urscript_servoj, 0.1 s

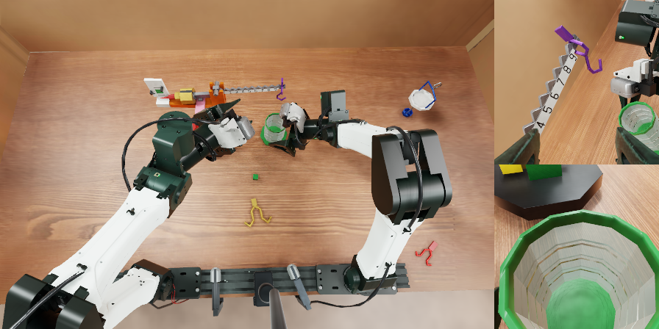R joints 8 121 65 -1 -53 -50, 418 -66 46, 23 83 -51, 96 -28 -1, 94. L joints -23 76 42 19 23 43, 362 36 251, 69 -69 -23, -66 -47 -58, 51. Camera 61 25 785, 32 0 -95, -2 -100 -1
servoj([0.1336, 2.1135, 1.1278, -0.0192, -0.9232, -0.8772]) # right
rq_move(3) # right
servoj([-0.3963, 1.3292, 0.7337, 0.3368, 0.3993, 0.7459]) # left
rq_move(117) # left

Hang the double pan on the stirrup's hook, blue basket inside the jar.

servoj([0.1319, 2.1007, 1.1194, -0.0057, -0.9212, -0.8683]) # right
rq_move(1) # right
